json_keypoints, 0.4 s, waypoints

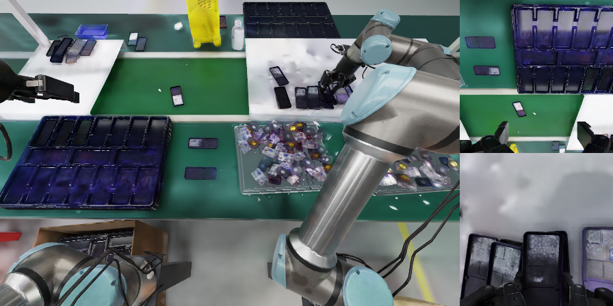R 740 -434 91, -4 19 -98, 4 -98 -19, 53. L 374 370 436, 49 1 -87, -1 100 0, 88. Camera 77 2 762, 46 0 -89, 0 -100 0
{"right": {"points": [744.6, -457.2, 208.4, 738.3, -398.7, 97.7, 741.2, -469.8, 83.7]}, "left": {"points": [315.3, 368.9, 539.9, 373.9, 423.6, 435.6, 375.1, 316.0, 435.4]}}

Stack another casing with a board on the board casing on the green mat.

{"right": {"points": [744.3, -458.7, 230.4, 739.0, -419.7, 115.8, 740.2, -451.9, 109.5]}}
